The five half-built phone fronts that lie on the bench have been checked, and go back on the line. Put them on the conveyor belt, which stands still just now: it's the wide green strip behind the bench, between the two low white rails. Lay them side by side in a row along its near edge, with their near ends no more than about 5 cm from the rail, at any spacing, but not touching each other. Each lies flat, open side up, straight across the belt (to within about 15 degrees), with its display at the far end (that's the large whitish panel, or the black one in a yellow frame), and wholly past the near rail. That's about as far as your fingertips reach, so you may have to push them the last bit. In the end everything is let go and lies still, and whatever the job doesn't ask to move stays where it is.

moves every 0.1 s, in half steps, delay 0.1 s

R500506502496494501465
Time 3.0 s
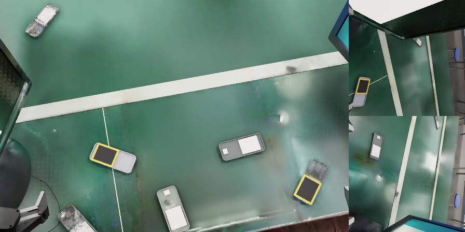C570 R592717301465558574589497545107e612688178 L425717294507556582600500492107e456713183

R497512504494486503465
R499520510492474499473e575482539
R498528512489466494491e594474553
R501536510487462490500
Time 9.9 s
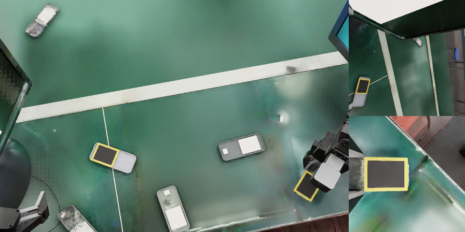C570 R587776314487598484422500563047e631689257 L425717294507556582600500492107e456713183

R479500489500538500490
R475502489500538502490
R473504490498538502490
R473506490498540502490
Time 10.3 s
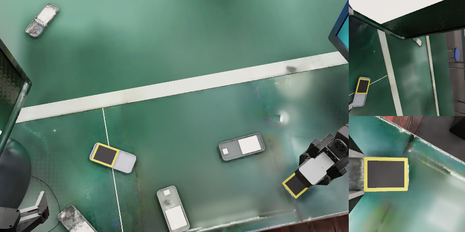C570 R584777313484598488443500582047e632692250 L425717294507556582600500492107e456713183

R473508492500540502490
R475512493500538502490
R477512493500538502490
R479520493500532502490
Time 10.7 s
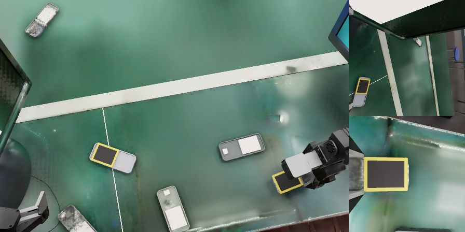C570 R580779312481598493470501595047e629697245 L425717294507556582600500492107e456713183

R479528493500526500490
R486522496500514500490
R492516497
R498510498500500500519
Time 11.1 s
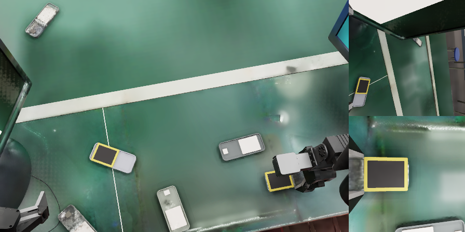C570 R577783312480598496481500598047e626700243 L425717294507556582600500492107e456713183

R496504497500500500519
R498500500500500500515
hold
hold
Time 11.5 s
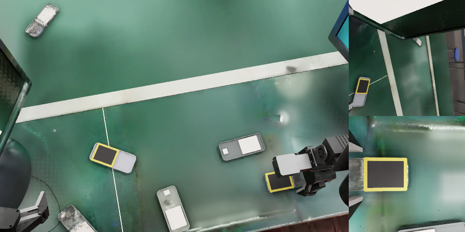C570 R577783311480598496481501598065e626700242 L425717294507556582600500492107e456713183

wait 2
R500498502498500518500
R502494502495500534500
R522496505493502535500
R520498503491502535500
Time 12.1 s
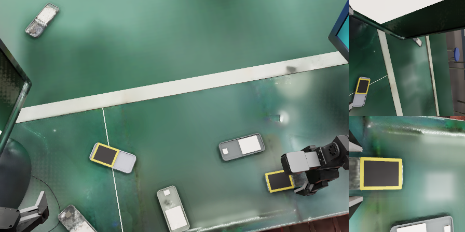C570 R576782311460591492479500598065e627699243 L425717294507556582600500492107e456713183

R520500503491504533500
R517498506493504535500
R513500506493502537500
R513504506493502535500
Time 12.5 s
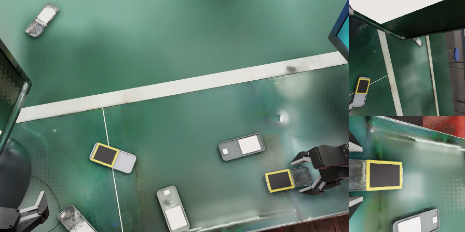C570 R578781311437577487480500598065e626699245 L425717294507556582600500492107e456713183

R509504507495502520468
R503502506497502504468
R499498504500500500478
R500500500500500500487
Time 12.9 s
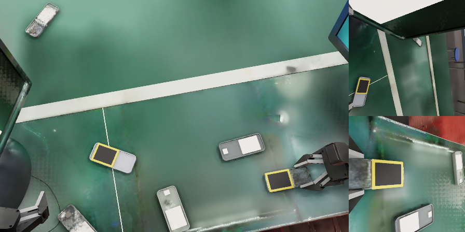C570 R579782312431571486481500598047e623700249 L425717294507556582600500492107e456713183

R500500500500500500487
R500500500500500500487
R500490500
R500480500
R504464501
R504456499
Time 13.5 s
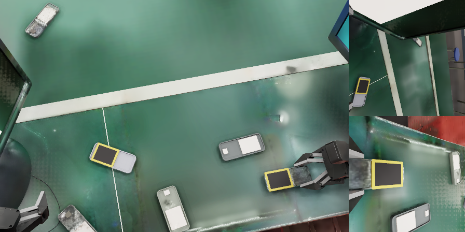C570 R578778312431571486481501598047e625700247 L425717294507556582600500492107e456713183

R502472498
R502492498
hold
hold
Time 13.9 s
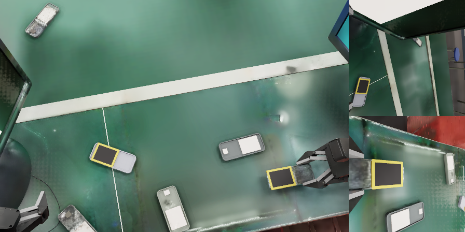C570 R579774312431571486480500598047e627698245 L425717294507556582600500492107e456713183

hold
R499496510500508500490
R495492520500514500490
R485488534502522502490
R479488548502530502490
R475488553500532500490
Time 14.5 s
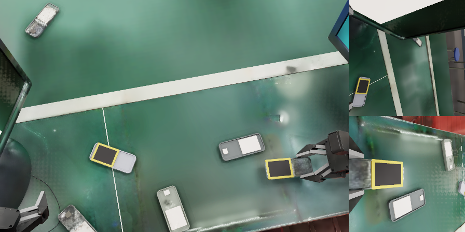C570 R577773319429571497497500600047e627699244 L425717294507556582600500492107e456713183

R475488553500532500490
R475488553502532502490
R475492553502532502490
R474494555502532500490
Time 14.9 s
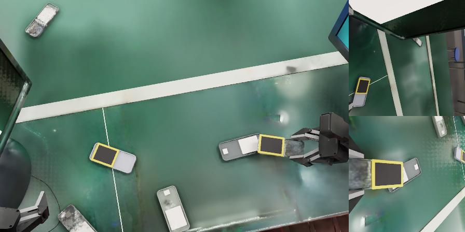C570 R573772330431571514521501598047e623702243 L425717294507556582600500492107e456713183

R472492557502532500490
R472490557502532502490
R474492557502532502490
R474494557502532500490
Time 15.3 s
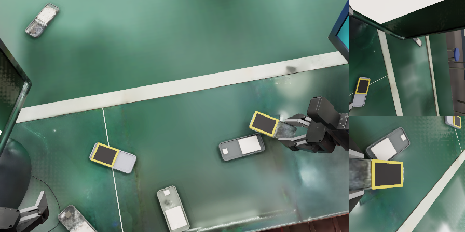C570 R568771341437571531544500590047e617706243 L425717294507556582600500492107e456713183

R474494557502532500490
R472494557502532502490
R474494559502532502490
R474496559502534502490
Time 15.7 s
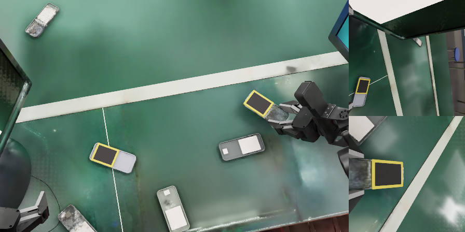C570 R564771353446571545564500577047e607710246 L425717294507556582600500492107e456713183

R476498557500534502490
R474500555500532502490
R476498559502532500490
R474502557502532500490
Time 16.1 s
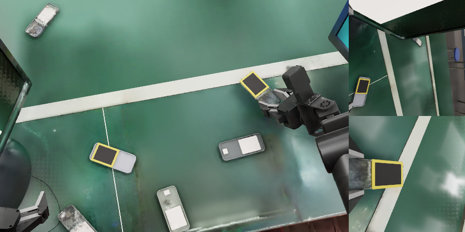C570 R560772364459571557581499559047e595712252 L425717294507556582600500492107e456713183

R474502557500532502490e452494540
R476504555500534502490e456488544
R478504558500532500490
R472510555500532502490
